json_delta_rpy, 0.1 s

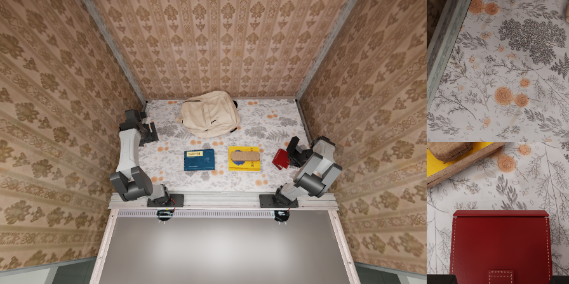R 201 -407 54, 27 43 -86, 84 -54 -1, 24. L 274 390 167, 41 14 -90, 32 -95 0, 73. Camera -171 4 956, 50 4 -87, 1 -100 -4

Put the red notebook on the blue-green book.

{"right": {"position": {"x": 0.3, "y": 0.5, "z": 16.0}, "rotation": {"roll": 0.2, "pitch": -0.1, "yaw": -0.3}, "grip": 0.00}, "left": {"grip": 0.98}}
